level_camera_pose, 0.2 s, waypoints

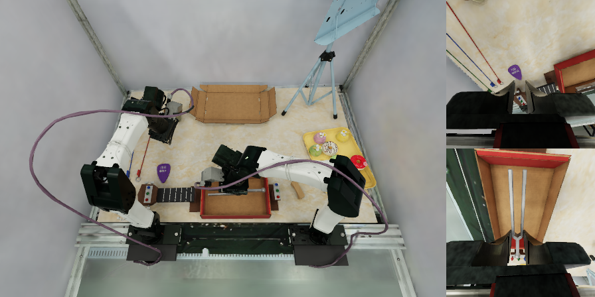R 13 845 304, -31 95 -2, -2 1 100, 26. L -254 781 484, 14 95 29, 91 0 -42, 24. Camera 960, -4 87 50, 100 4 0
R503711326469595498498501600026 L437695371514595529591500458024

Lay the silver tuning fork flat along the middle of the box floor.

R502716327469595500500500600015 L437693373516593534590501457024
